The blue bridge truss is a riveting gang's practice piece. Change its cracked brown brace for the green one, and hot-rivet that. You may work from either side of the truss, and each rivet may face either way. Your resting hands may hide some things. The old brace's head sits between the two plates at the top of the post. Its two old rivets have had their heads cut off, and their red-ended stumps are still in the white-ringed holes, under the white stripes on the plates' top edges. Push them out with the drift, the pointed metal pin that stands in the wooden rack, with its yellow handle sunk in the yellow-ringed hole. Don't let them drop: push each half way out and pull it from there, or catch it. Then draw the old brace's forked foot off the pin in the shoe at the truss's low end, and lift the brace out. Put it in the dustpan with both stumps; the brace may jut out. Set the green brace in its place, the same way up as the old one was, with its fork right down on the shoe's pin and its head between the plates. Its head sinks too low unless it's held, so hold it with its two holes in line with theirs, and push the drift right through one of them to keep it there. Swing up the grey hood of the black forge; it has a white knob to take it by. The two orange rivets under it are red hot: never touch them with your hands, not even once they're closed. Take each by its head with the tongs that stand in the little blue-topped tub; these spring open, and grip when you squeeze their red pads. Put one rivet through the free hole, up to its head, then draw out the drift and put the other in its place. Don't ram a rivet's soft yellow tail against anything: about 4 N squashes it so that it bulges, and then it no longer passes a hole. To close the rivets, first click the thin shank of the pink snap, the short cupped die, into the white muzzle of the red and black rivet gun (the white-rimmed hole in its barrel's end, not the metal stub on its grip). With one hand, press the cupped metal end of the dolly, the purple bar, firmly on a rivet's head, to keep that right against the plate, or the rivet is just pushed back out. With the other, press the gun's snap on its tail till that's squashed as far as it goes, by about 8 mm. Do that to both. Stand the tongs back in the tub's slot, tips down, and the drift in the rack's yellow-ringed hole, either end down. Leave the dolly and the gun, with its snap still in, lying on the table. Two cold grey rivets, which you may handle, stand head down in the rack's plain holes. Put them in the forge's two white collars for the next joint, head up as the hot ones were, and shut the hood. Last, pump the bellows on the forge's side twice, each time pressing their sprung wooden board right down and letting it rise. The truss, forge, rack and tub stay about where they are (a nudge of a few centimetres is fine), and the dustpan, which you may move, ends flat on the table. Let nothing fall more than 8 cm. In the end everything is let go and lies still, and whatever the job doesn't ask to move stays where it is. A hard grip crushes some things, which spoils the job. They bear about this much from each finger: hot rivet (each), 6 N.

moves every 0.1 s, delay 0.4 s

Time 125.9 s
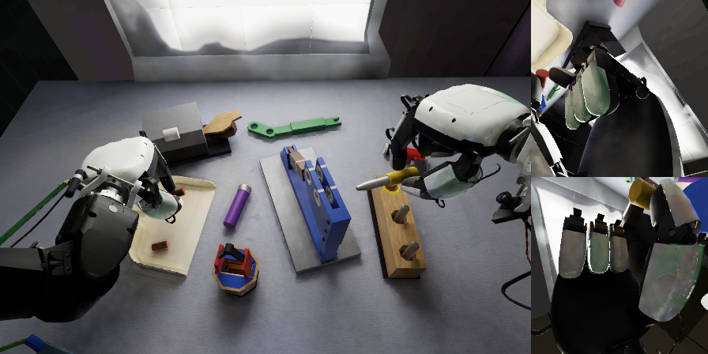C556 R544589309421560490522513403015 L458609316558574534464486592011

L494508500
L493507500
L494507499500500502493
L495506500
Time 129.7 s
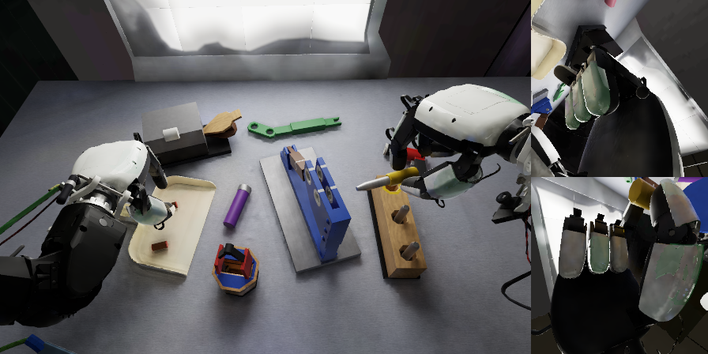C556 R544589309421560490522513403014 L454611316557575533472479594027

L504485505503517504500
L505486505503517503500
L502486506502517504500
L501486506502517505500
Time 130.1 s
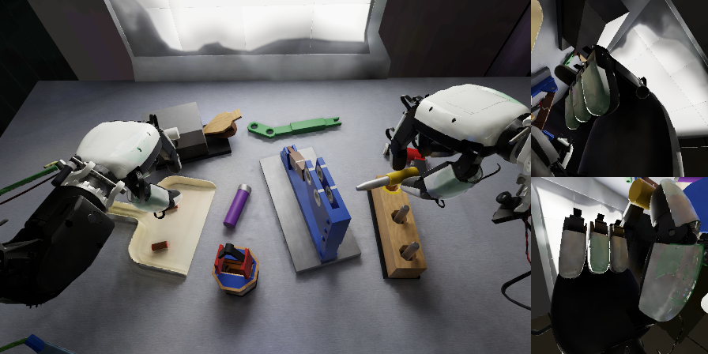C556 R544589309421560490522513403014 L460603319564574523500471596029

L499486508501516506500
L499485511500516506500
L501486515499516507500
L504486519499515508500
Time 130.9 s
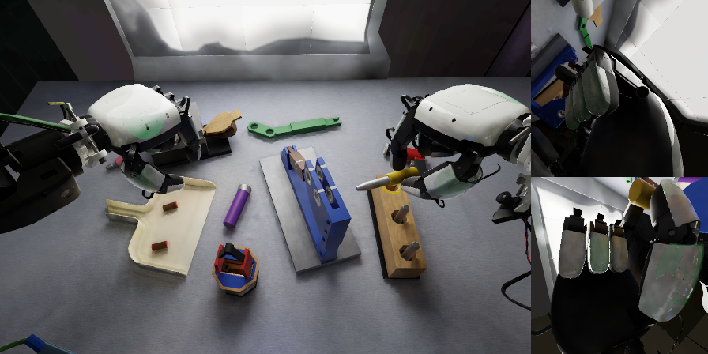C556 R544589309421560490522513403014 L466595320558580487551476582029

L539496508502511503500
L540497504503512504500
L541498501504513506500
L535497502504510504500
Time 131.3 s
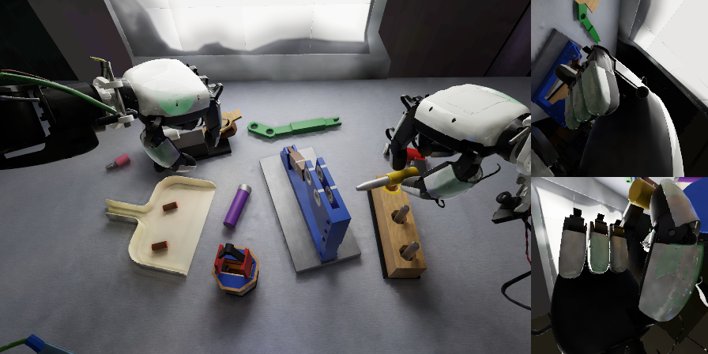C556 R544589309421560490522513403014 L474593326543587477570484570029

L539497498504511504500
L540499496505514506500
L533498497504510504500
L533498495503510503500
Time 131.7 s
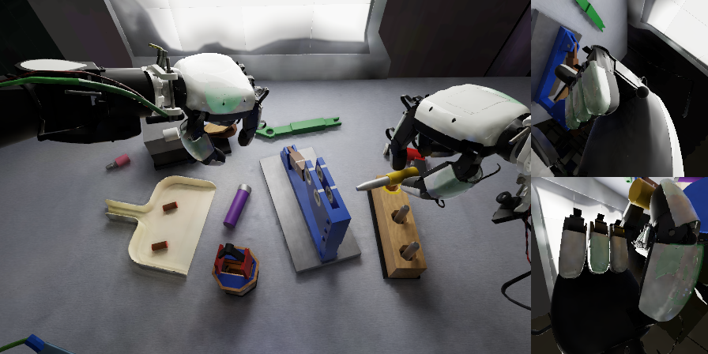C556 R544589309421560490522513403014 L486593326532591474581488558029

L530499494504511505500
L529498495504510504500
L524497495503507502500
L520497495503506502500
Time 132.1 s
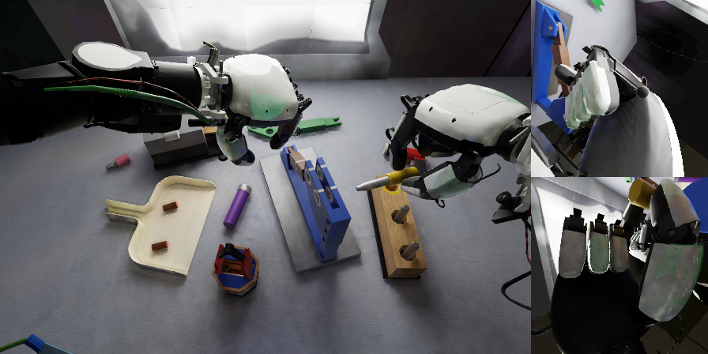C556 R544589309421560490522513403014 L497594325521594475589492545029

L517498496503506502500
L515498497503505502500
L514498497502505501500
L513498497502504501500
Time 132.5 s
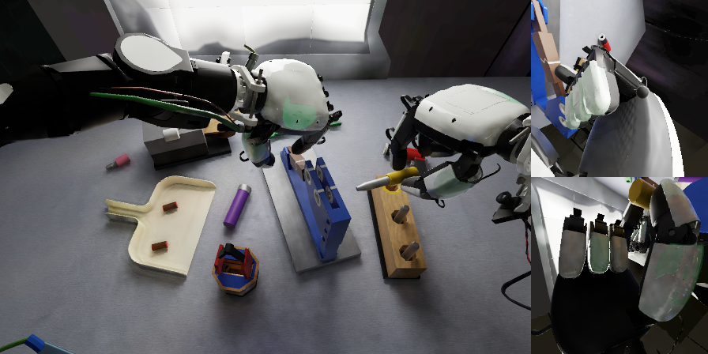C556 R544589309421560490522513403014 L505594324512597477593496535029

L512498497502504501500
L511498497502504502500
L511497497501504501500
L509497498
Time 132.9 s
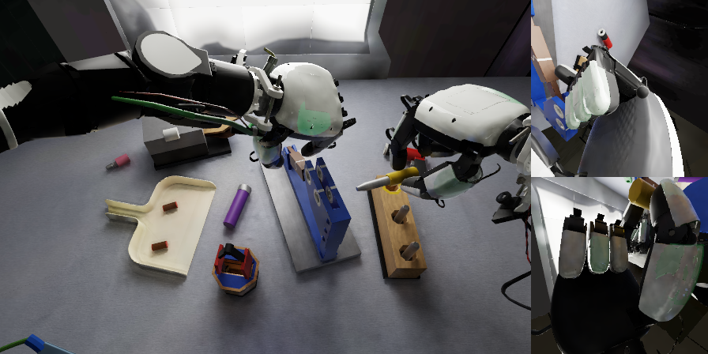C556 R544589309421560490522513403014 L508594323508598480595498530029

L506497499
L503498500
L502498500
L501498500
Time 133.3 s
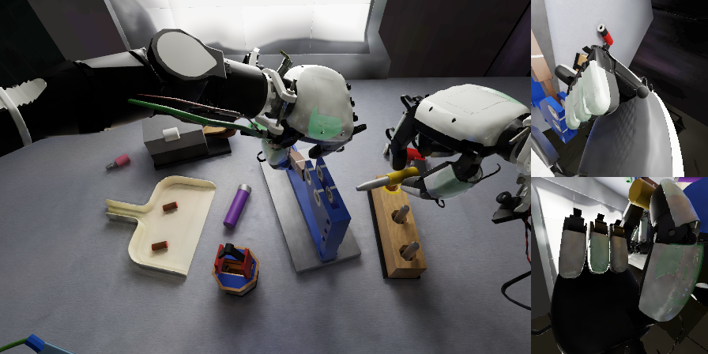C556 R544589309421560490522513403014 L511594322505598481597500526029

L501498501
L501498501
hold
hold
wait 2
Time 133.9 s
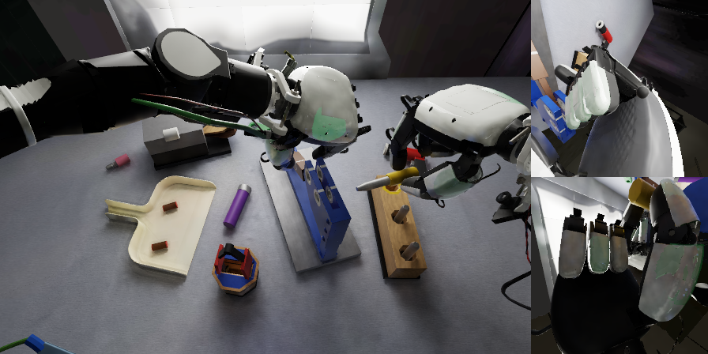C556 R544589309421560490522513403014 L512594322505598481597500525029

L500508501501499500500
L500515503
L498519502
L498515500
L499512500
L499511500
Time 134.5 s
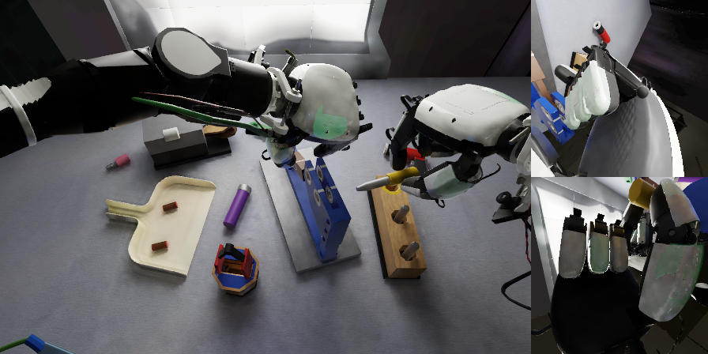C556 R544589309421560490522513403014 L512594323506598483597499525029

L498512500
L498509499
L499509499
L499509500
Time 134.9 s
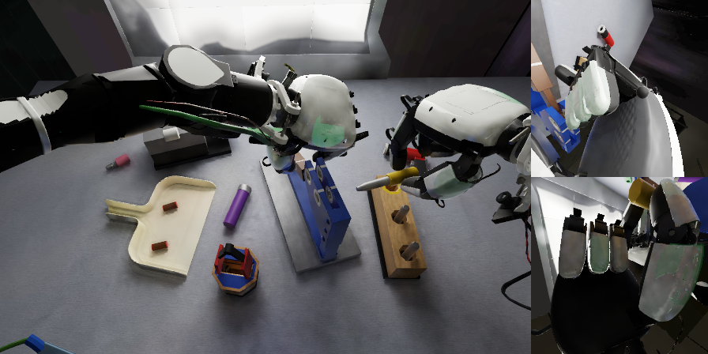C556 R544589309421560490522513403014 L512598323506598483597499525029

L498511500
L498509500
L499506499
L499503499
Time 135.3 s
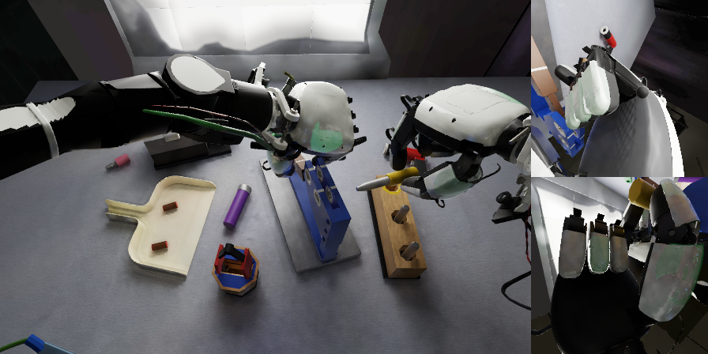C556 R544589309421560490522513403014 L512601323506598483597499525029

L499502499
L499502499
L499502499
L499502500
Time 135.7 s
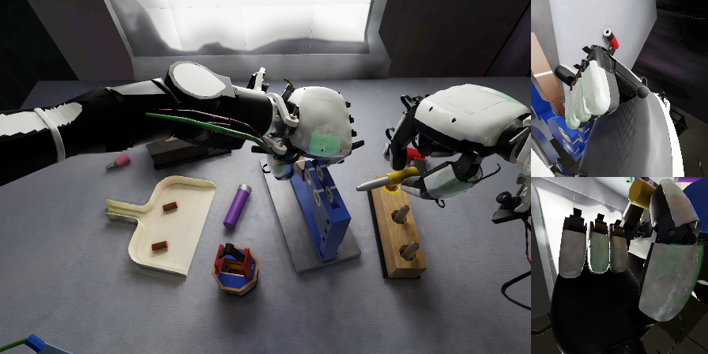C556 R544589309421560490522513403014 L512603324505598483597499525029

hold
hold
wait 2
L500500499499500501469
L501501498499500501469
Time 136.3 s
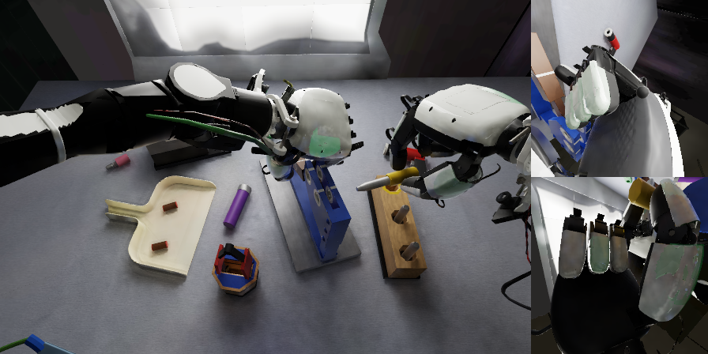C556 R544589309421560490522513403014 L512604323505598483597499525029

L502500499500500500481
L501499499500500500487
L499499500500500500487
L499499500500500500487
hold
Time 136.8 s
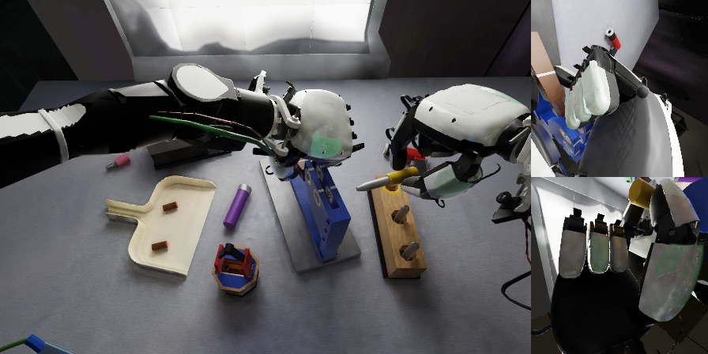C556 R544589309421560490522513403014 L512604323505598482597500526016

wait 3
L500495502493500498490
L500491505486500496490
L499490509483500495490
L499490510483500495490
L499491511483501495490
L499492511483501495490
L501494509488500497490
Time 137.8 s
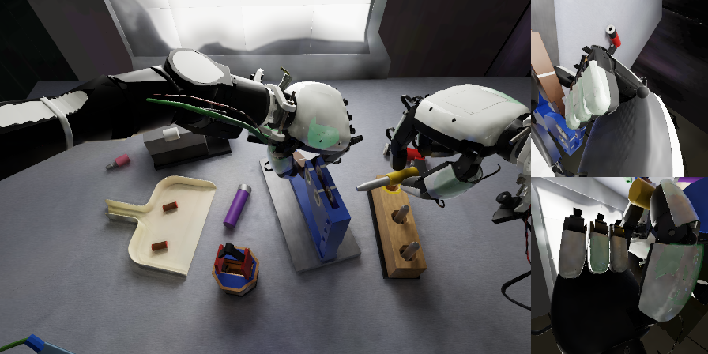C556 R544589309421560490522513403014 L512602323508595469597501526016

L502496506494500499490
L503492500
L503487495
L502480493
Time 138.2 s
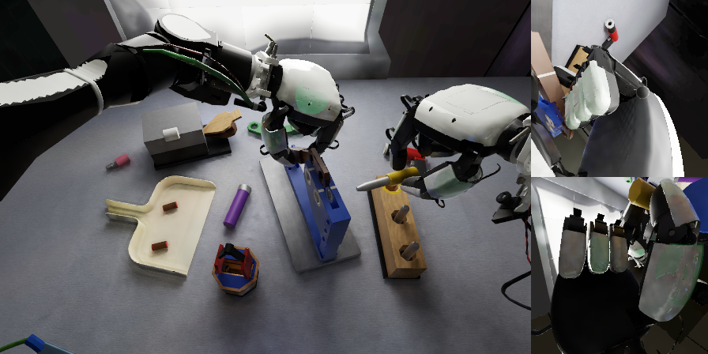C556 R544589309421560490522513403014 L511599326514584448597500526016

L501476493
L500475497
L499475500
L498483502
